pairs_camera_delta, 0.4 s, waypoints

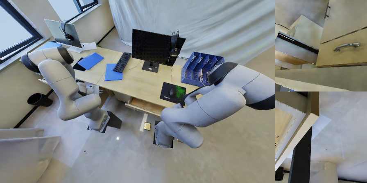R 370 257 824, -78 45 43, 22 85 -48, 0. L -437 4 985, 89 -1 46, -32 -73 61, 0. Camera 867, 0 -47 -88

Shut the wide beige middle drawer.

R: position x=-70 y=-54 z=+6 rotation rx=+0.6 ry=-14.2 rz=-39.6 | L: position x=+10 y=-64 z=-34 rotation rx=+16.5 ry=+1.8 rz=+29.9
